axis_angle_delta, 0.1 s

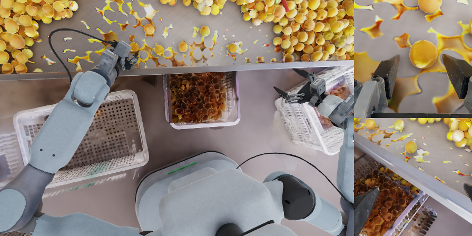R 304 -447 531, 75 30 -59, 39 -92 3, 101. L 607 46 429, 46 -54 -71, -77 -64 0, 53. Camera 348 91 1318, -6 -13 -99, -34 -93 15

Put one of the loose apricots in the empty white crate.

left position: 0.2 -0.6 -0.7; rotation: -0.09 0.99 0.11 0.6; gripper: 4.8
